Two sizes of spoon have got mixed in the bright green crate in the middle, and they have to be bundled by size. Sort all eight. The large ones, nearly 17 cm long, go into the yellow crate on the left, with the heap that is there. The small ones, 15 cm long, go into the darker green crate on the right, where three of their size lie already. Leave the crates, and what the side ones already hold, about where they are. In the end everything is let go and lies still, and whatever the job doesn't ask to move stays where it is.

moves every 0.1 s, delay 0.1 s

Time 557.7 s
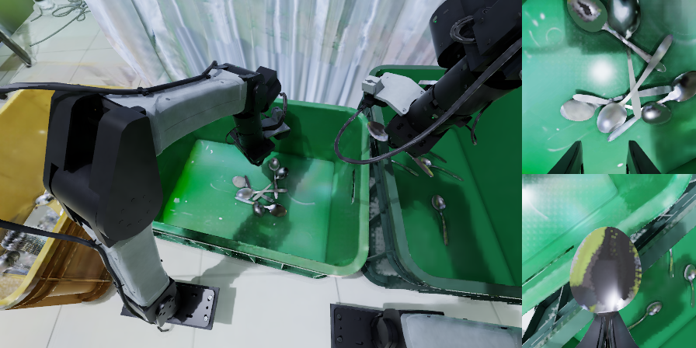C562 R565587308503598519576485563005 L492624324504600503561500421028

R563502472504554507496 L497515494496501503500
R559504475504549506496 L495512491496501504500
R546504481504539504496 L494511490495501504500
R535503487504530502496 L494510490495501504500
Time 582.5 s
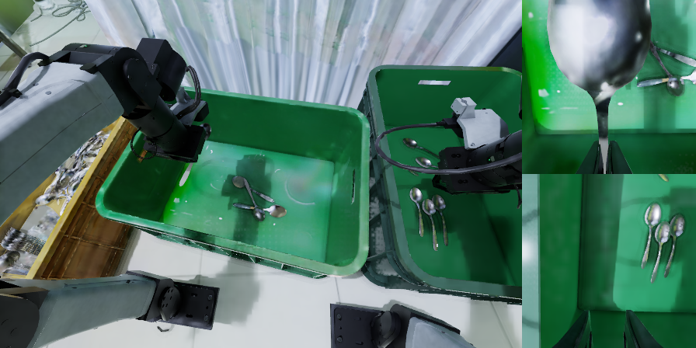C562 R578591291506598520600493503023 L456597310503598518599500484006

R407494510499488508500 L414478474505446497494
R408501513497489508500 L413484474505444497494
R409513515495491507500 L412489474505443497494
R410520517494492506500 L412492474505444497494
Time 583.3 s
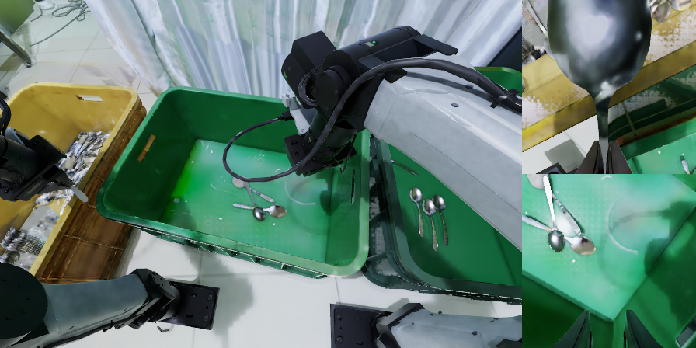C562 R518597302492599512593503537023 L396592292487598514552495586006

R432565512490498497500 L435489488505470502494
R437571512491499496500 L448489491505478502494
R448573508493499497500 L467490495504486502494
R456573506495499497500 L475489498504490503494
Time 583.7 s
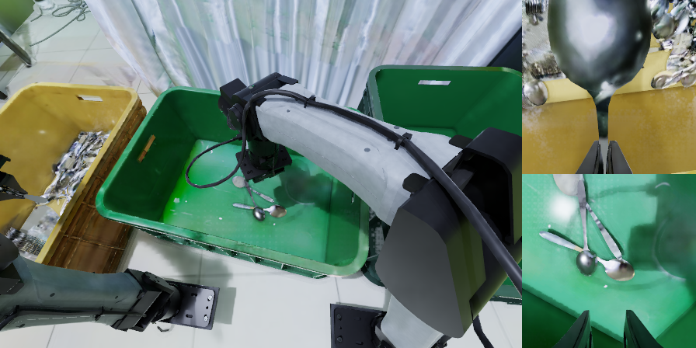C562 R497619308497600501591503541023 L374592288484598511522493597006

R472560501496499498500 L486490499503493503494
R482548499497500499500 L492489500503496503494
R492532494497500499500 L496489501503497503494
R498525490497500499500 L497489501503497503494
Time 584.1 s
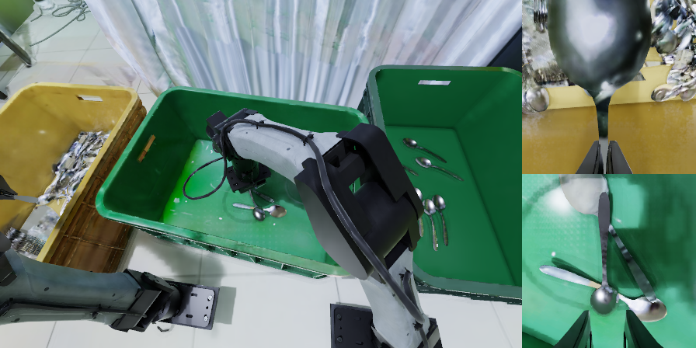C562 R488638310499600497591502542023 L370592287483598510518493598006

R500519487496500498500 L497490501503497502494
R502517485495500497500 L497490501503498502494
R502514486495500497500 L497490501502498502494
R502513486495500497500 L497490500502498503494
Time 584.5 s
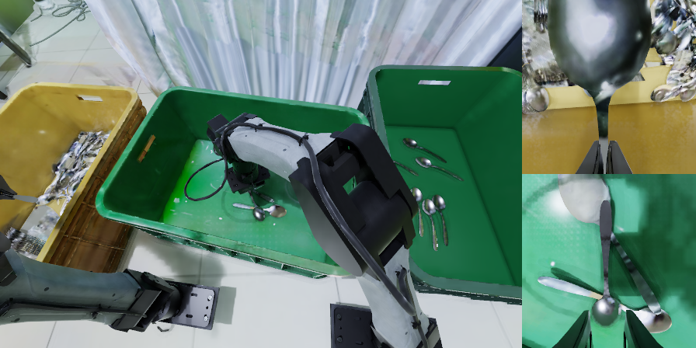C562 R488640310498600498591502542023 L370592287483598510517493598006

R502512486495500497500 L497490500502498503494
R502512486495500497500 L497490501503498503494
R502512486495500497500 L498490501503498502494
R502512486496499497500 L498491501503498502494
R502512486496499497500 L498491500502498502494
R502510487496499498500 L498490500502498502494
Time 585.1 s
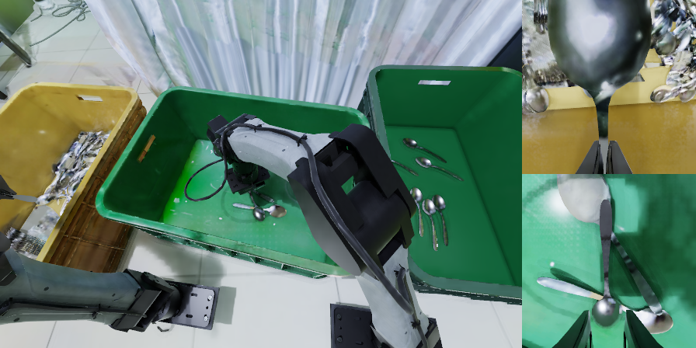C562 R488641310499600498591502541023 L370592288483598510517492598006

R502509489496500498500 L498490500502498502494
R502508489496500498500 L497490500502498502494
R503508489496500498500 L497490501503498503494
R503508490496500498500 L497491501502498503494
R503508490497500498500 L497491501502498502494
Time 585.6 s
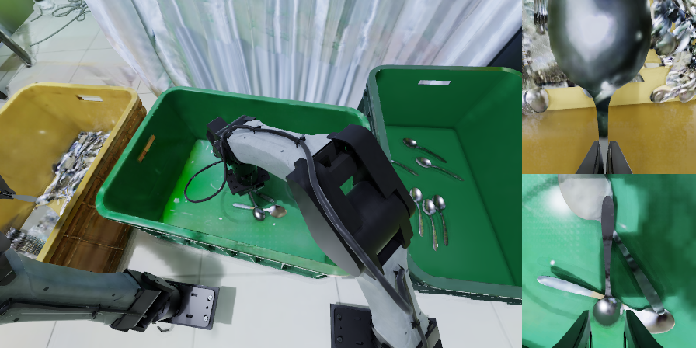C562 R488641309499600497591502542023 L370591288483598511517492598006

R503508490497500498500 L498491500502498502494
R503508490497500498500 L498491500503498502494
R503507490497500498500 L498491501503498502494
R503507490497500498500 L498491500503498502494
R502506491497499498500 L498491500502498502494
R501505492497499498500 L498491500502498502494
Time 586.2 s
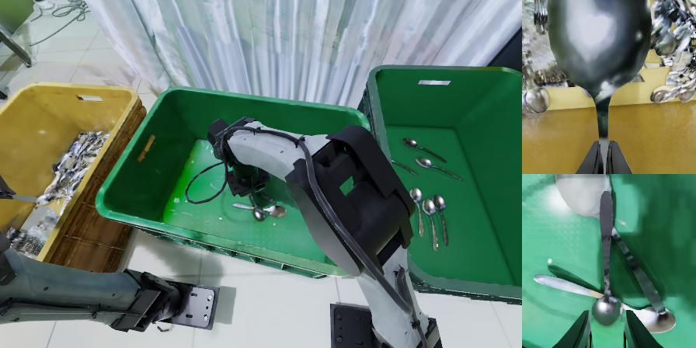C562 R488642309500600497591502541023 L370591288483598511517492598006

R501505493497499498500 L498491500502498502494
R501504493 L498491500502498503494
R500503494 L498491500502498503494
R500502494 L498491501502498502494
R500502494 L499491500502498502494
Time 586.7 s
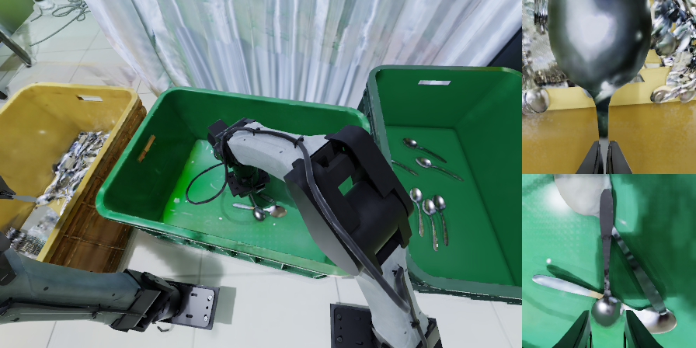C562 R488643308500600496591502541023 L370591288483598511517492598006

R498510497499500500500 L493501504503498503494
R495518499501501501500 L487511508504498505494
R496528498 L483539511504498504494
R498536496 L481561513503498503494
R500534494498500499500 L481578512501498500494
R500530495 L480582513501498500494
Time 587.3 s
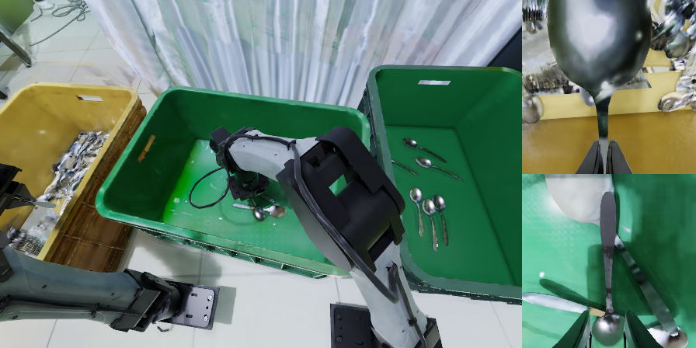C562 R488650308499600497591502540023 L369607288486599509517494598006

R499522495 L482581513501498500494
R500519495 L484581511501498499494
R501516494498499499500 L487572509500498499494
R501515494 L490564507500498498494
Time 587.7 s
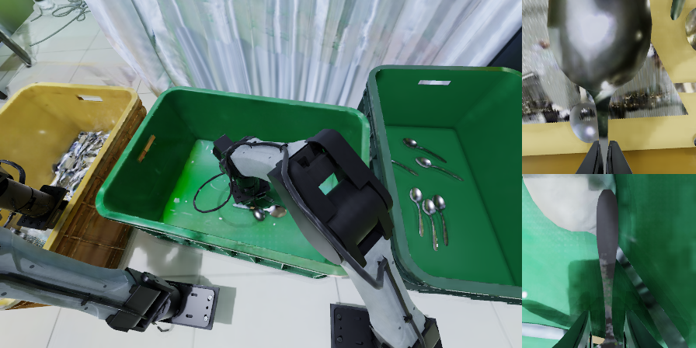C562 R488656308499600497592502540023 L367637289495600503516498599006

R501514494 L492545506500498499494
R501512494 L493532506501498500494
R501512494 L494518505501498501494
R502514493 L495511504501498501494
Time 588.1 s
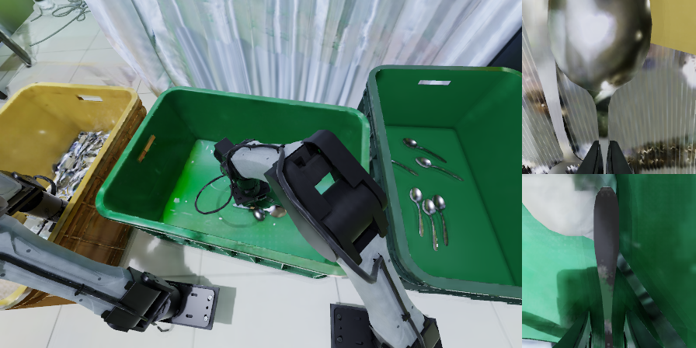C562 R488658308500600496592502540023 L367655289500600500516500599006

R502509493 L495504504
R502503493 L495502504
R502503493498499499477 L496502504501498501514
R502504493498499499477 L496502504501498501514
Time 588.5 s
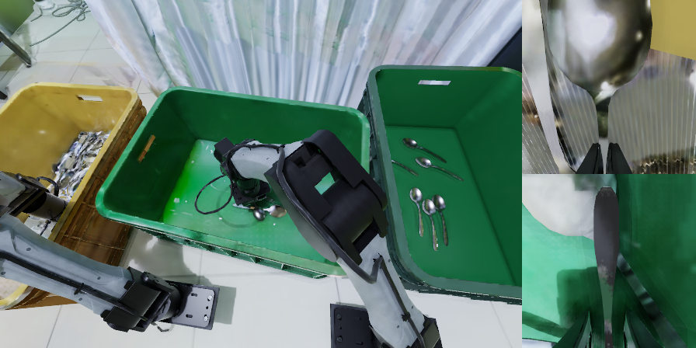C562 R488658308500600496592502540016 L367656289500600500516500599007

R502504493498499499492 L496502504501498501511
R502504493 L496502504
R502504493 L496502504
R502504493 L497502504
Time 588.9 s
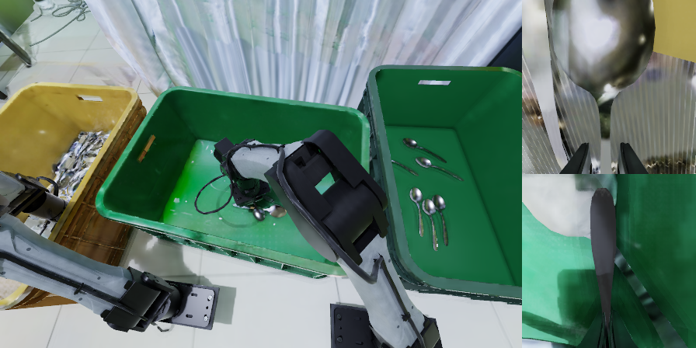C562 R488658308500600496592502540004 L367656289500600499516501599018

R505495489496499497497 L502491500500498498500
R509485486495499496497 L508480497499498496500
R514459485495499496497 L510451495498496496500
R517432486497499498497 L512422494498495497500
R523407491502500502497 L506394497502491503506
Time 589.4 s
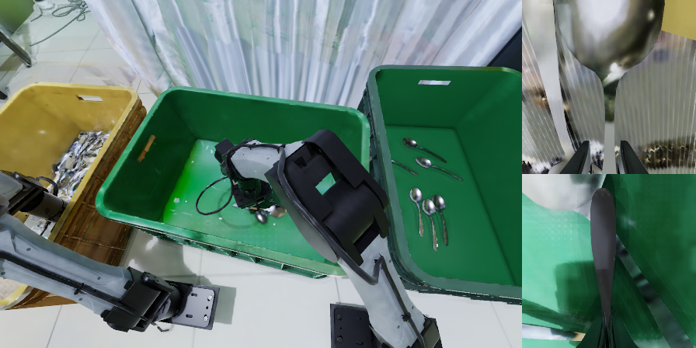C562 R490656305503600492592500540004 L369652288504600497515502599018

R528394495505500505497 L502381499505489508506
R541398493506501505497 L505383499507486509510
R552409490505502503497 L510389498507484509507
R561420485505503502497 L531402502508484507508
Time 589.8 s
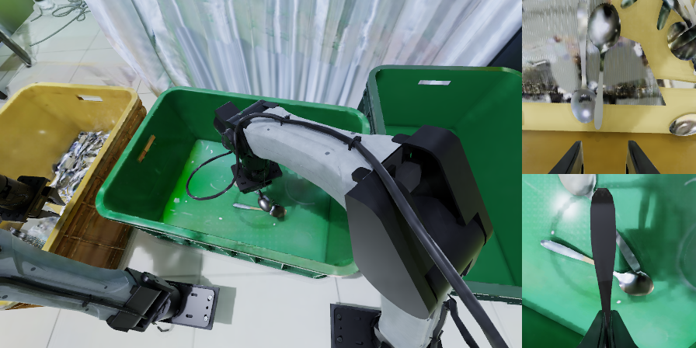C562 R496624306495600501592504539004 L366618290493600505505496600029

R565424483505502502497 L550410506510484507505
R572432483506502501497 L576429513510490504500
R577439484507503500497 L588444517510495502500
R584454483506504498497 L596466517508501499500
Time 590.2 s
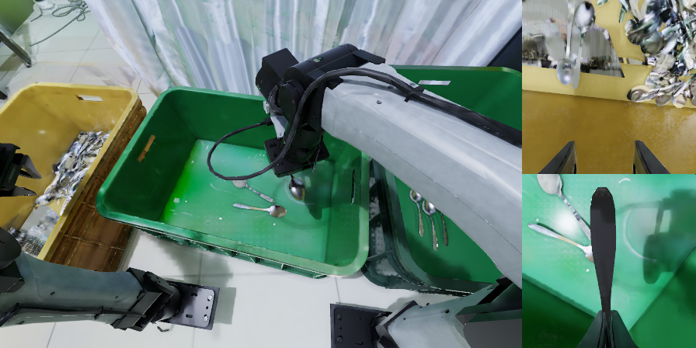C562 R516600304491599511594505534004 L380592295482597515497484599035

R588466483506505497497 L598482515506505496500
R592480483503507495497 L598493514504509494500
R592489483502509494497 L597497514503511494500
R591496483500511494497 L596503516502513494500
